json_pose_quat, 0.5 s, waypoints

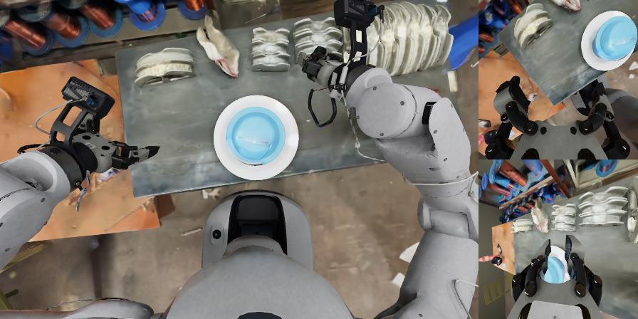R 528 -104 301, 63 42 -65, 8 -87 -48, 27. L 361 264 353, 46 -24 -86, -45 -89 1, 121. Camera 303 1 836, 1 8 -100, 0 -100 -8
{"right": {"position": [0.528, -0.104, 0.301], "rotation": [0.249, -0.908, 0.046, -0.333], "gripper": 0.027}, "left": {"position": [0.361, 0.264, 0.353], "rotation": [0.066, 0.938, -0.221, 0.258], "gripper": 0.121}}

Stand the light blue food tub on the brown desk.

{"right": {"position": [0.491, -0.076, 0.267], "rotation": [0.332, -0.900, 0.084, -0.270], "gripper": 0.026}, "left": {"position": [0.365, 0.193, 0.335], "rotation": [0.047, 0.950, -0.246, 0.186]}}
